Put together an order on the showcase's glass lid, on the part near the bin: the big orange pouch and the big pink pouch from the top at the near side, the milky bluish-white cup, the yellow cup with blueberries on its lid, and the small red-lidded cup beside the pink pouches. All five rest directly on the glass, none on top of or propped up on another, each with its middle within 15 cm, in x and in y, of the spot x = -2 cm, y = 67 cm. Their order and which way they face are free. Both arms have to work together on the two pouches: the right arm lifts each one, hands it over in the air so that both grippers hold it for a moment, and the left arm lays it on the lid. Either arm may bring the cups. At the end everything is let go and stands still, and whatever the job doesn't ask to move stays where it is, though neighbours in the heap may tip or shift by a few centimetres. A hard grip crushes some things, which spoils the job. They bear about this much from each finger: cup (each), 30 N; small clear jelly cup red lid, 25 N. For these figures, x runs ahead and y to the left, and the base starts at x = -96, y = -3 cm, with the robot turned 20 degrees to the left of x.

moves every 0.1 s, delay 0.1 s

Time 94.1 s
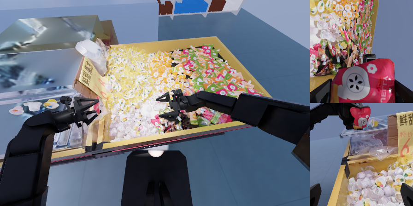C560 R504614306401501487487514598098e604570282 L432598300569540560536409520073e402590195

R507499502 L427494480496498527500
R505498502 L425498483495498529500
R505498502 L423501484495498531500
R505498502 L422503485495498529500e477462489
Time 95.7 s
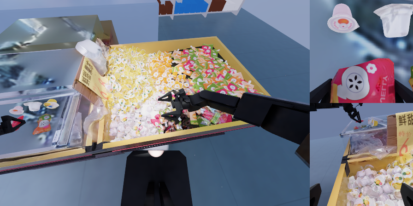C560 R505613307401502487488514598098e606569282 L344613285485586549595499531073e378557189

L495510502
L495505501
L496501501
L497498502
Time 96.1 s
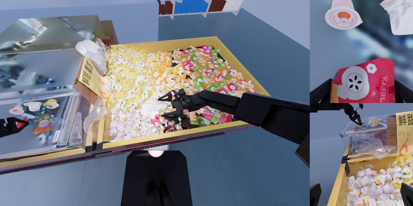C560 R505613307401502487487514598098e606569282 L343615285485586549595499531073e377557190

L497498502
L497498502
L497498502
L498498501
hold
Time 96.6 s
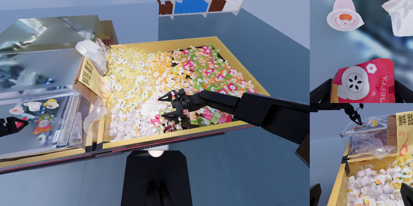C560 R505613307401502487488514598098e606569282 L343615286484586549595500531073e377557191

hold
hold
L500500500500500500521
L500500500500500500521
L500500500500500500513
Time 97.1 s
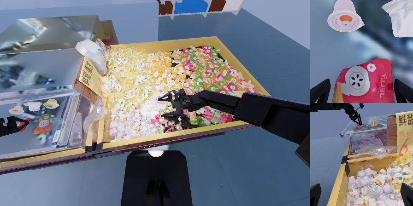C560 R505613307401502487488514598098e606569282 L342615286484586549595500531091e377557191

hold
hold
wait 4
L500493498
L501486497
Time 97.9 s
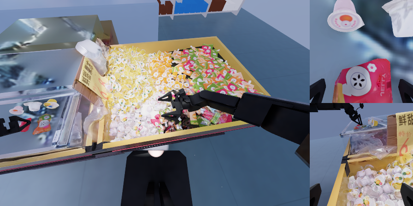C560 R505613307401502487488514598098e606569282 L343615285484586548595500531092e377556190

L503471493
L504457491
L512452488502503501500
L520453487503505501500
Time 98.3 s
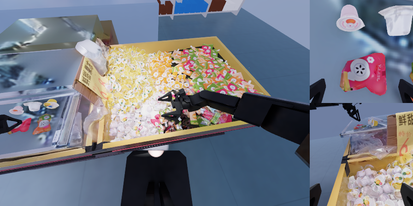C560 R505613307401502487488514598098e606569282 L344602282484586548595501530092e378554186

L524463486504505500500
L524474485504505500500
L518487484502503499500
L513490487
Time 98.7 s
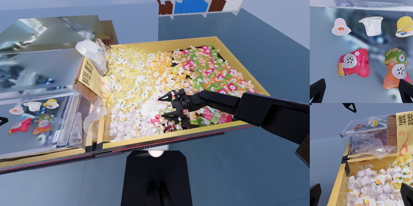C560 R505613307401502487487514598098e606569282 L351590279487584552597501522092e380552180

L507494491
L504499493
L502502492
L502502492
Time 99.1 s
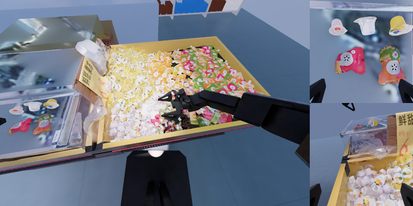C560 R505613307401502487488514598098e606569282 L353589279487584553598502521092e381552178

L502502492
L502502492
L501501495
L501499498
hold
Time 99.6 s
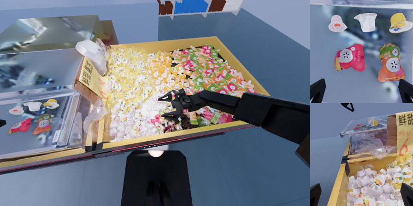C560 R505613307401502487488514598098e606569282 L353589278488584553598501522092e382552177

hold
hold
hold
hold
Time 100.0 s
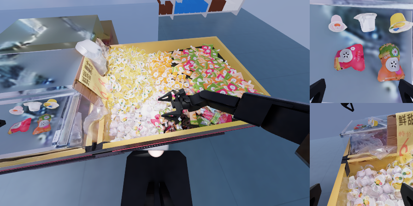C560 R505613307401502487487514598098e606569282 L353589277488584553598500522092e382552177

hold
hold
hold
hold
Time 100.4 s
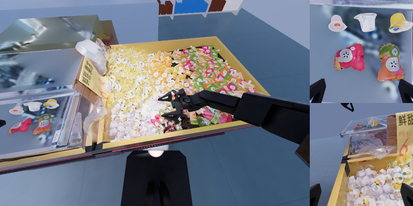C560 R505613307401502487487514598098e606569282 L353589277488584553598500522092e382552177

hold
hold
hold
hold
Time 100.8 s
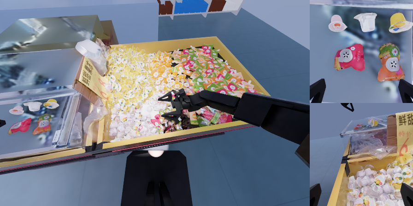C560 R505613307401502487487514598098e606569282 L353589277488584553597500522092e382552177

done
